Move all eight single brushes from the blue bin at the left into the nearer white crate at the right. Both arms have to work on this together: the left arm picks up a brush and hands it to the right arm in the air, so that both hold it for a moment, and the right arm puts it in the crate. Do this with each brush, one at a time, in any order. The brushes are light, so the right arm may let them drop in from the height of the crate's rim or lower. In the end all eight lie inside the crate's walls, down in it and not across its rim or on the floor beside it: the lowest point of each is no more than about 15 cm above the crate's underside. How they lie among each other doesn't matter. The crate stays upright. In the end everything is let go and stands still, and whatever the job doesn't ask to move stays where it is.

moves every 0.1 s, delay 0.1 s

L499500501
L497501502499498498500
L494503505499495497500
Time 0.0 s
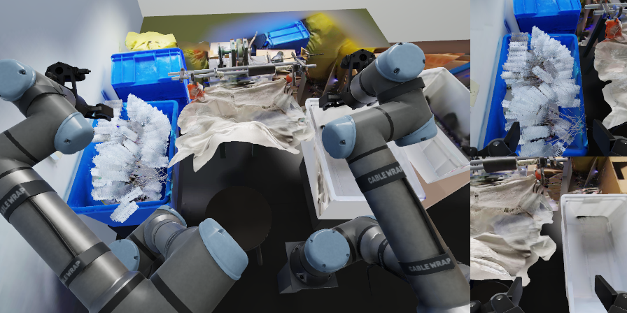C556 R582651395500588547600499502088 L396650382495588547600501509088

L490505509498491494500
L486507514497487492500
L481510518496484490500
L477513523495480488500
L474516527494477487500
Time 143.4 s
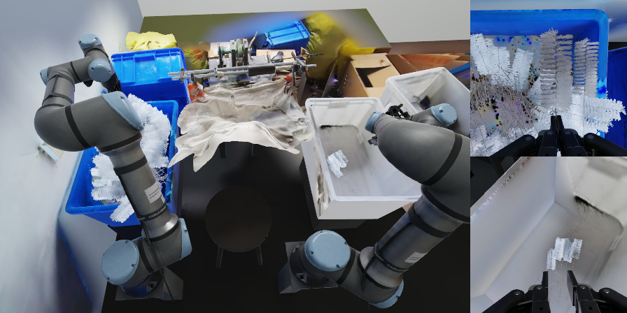C556 R648728427474590534578499562027 L365721470500600500493500600003

R389424546503487501500
R415442532502490501500
R386426531503487502500
R411442521502490501500
R379423517503486502500
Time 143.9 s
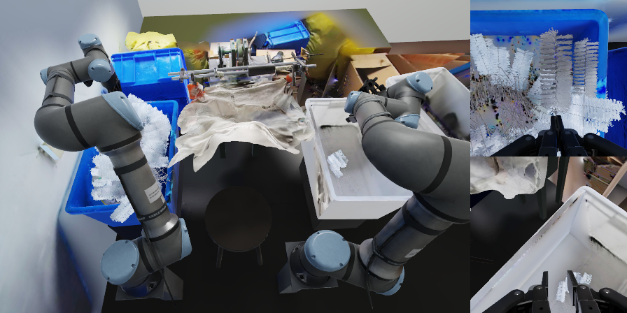C556 R618707440469589533570498572027 L365721470500600500493500600003

R405440511502489502500
R374421502503486503500
R403438498502489502500
R374420485502485503500
R403438485502488503500
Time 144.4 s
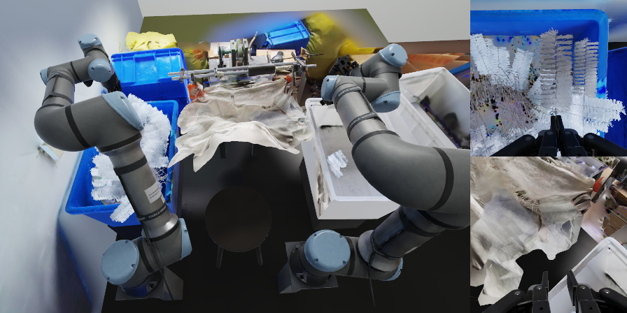C556 R585687443463588530560498580027 L365721470500600500493500600003

R379422469502485504500
R408440472502489503500
R389426455502486504500
R417443462501489503500
R404432445501486504500
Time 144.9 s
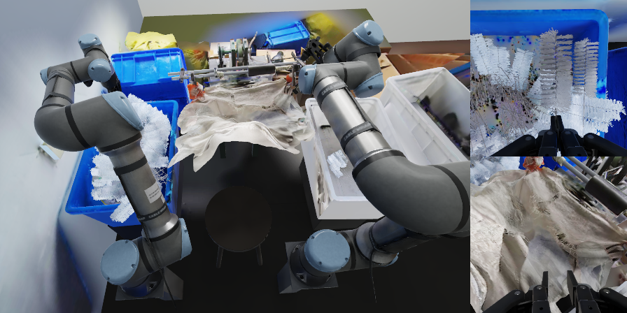C556 R553666436456586527549498587027 L365721470500600500493500600003

R400426430501485505500
R420440441501487504500
R422438432501487504500
R431442431500487504500
R440447433500488504500
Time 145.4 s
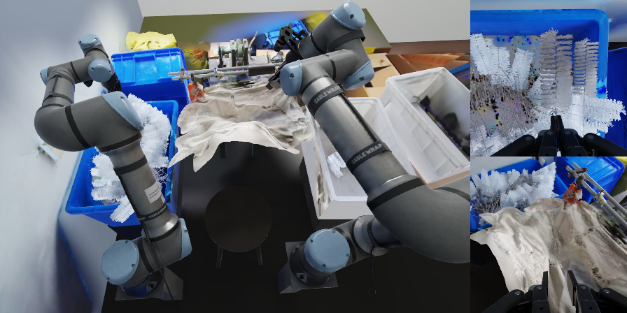C556 R527647418449583521536499593027 L365721470500600500493500600003

R454458444500491503500
R471472461500494502500
R483483476500496501500
R492491487
R496495494
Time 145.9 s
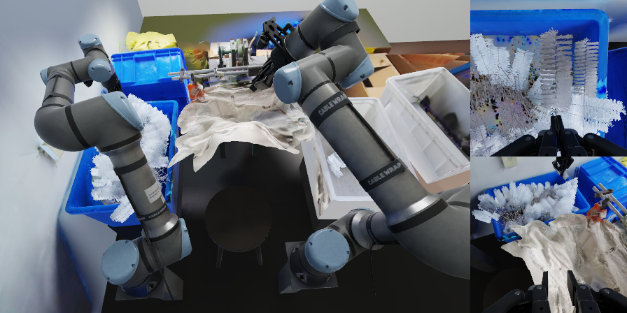C556 R515637405446582517529500596027 L365721470500600500493500600003

R498497497
R499498499
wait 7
L518490502501501499497
L565466505502504497497
L634430503502508493497
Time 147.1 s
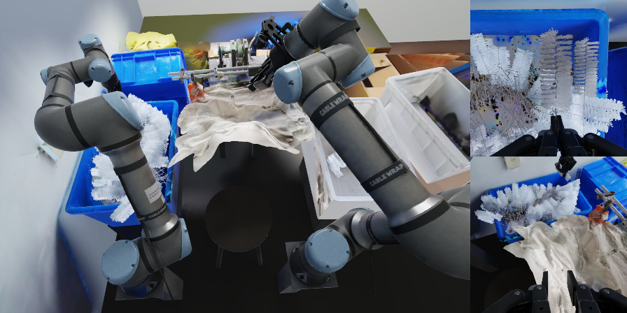C556 R515637405445582516528500596027 L367721471500600500494500600003

L626432502502508494497
L601445500502506495497
L644422484502510493497
L614438485502508495497
L592449486501506496497
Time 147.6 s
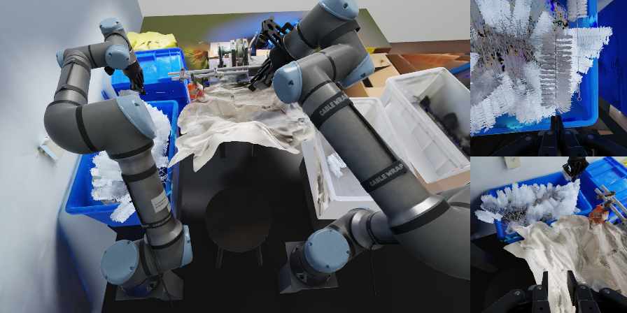C556 R515637405445582516528500596027 L405701469507600501502499600003

L645423461501510493497
L617437465501508494497
L595448470501507495497
L640423437500510492497
L611439446500508494497
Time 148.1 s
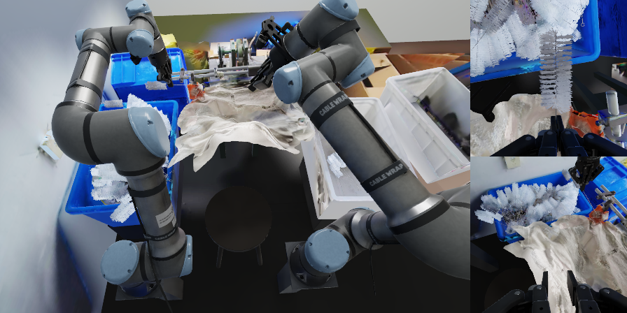C556 R515637405445582516528500596027 L439684459513599501510498599003

L590450454500507495497
L623431419499510493497
L596445433499508495497
L576456444499506496497
L595442416498508494497
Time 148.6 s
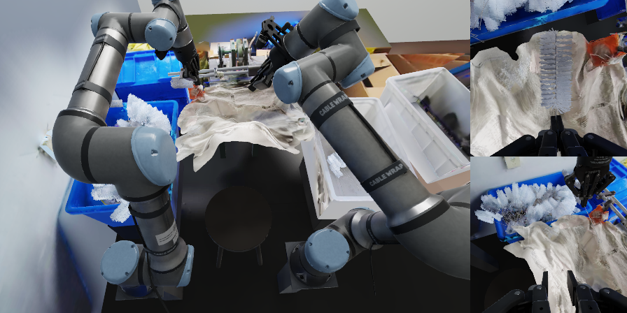C556 R515637405445582516528500596027 L472665439519598498519498598003

L572455433498506495497
L586445410497508494497
L564458430498507495497
L555462435498506496497
L536474455499504497497
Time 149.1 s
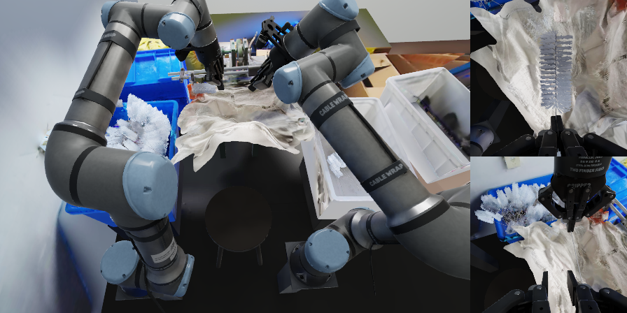C556 R515637405445582516528500596027 L493652417524597494526500597003

L522483471
L512489484
L506494492
L503496496
L502497497
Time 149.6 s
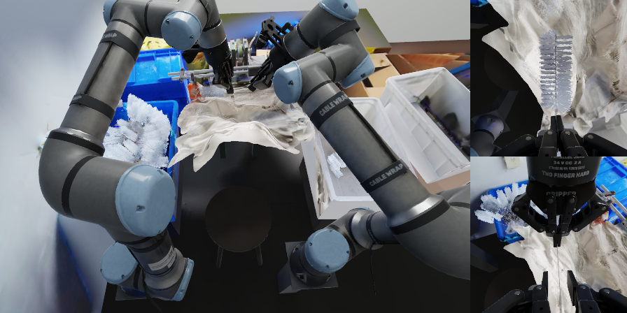C556 R515637405445582516528500596027 L499648410525596492528500596003

L501497498
L501497499
L500498499
L500498499
L500498499
L500498499
L500498499
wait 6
L499495501
L497489501
L496484501
L495481502
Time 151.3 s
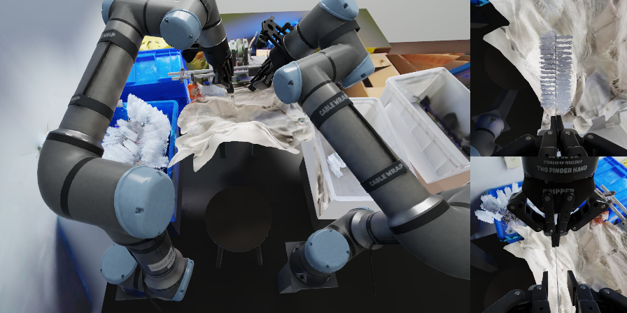C556 R515637405445582516528500596027 L498646409525596493528500596003

L495483502
L496485502
L497490501
L498494501
L499497501
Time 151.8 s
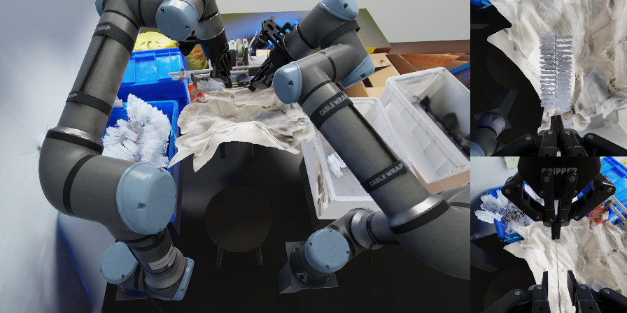C556 R515637405445582516528500596027 L497641409525596493528500596003

hold
hold
hold
hold
R499501500500500500474
R499501500500500500474
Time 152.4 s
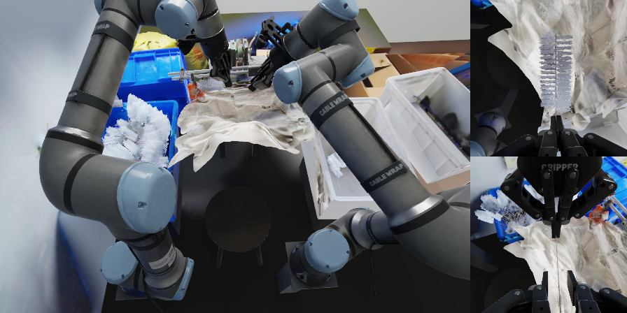C556 R515637405445582516528500596027 L497641410525596493528500596003

R499501500500500500474
hold
R499501500500500500485
hold
hold
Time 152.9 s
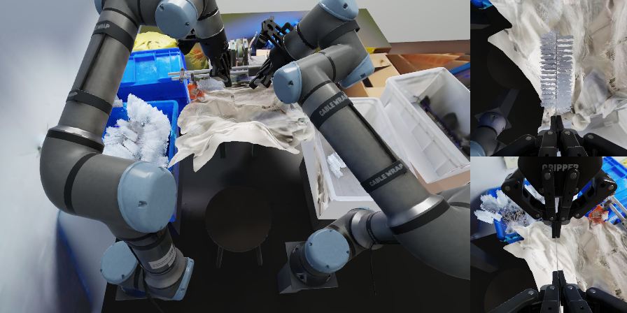C556 R515637405445582517528499596004 L497641410525596492528500596003

L500500500500500500514
L500499500500500500512
L499494500500500500512
L497488500500500500512
L496483501
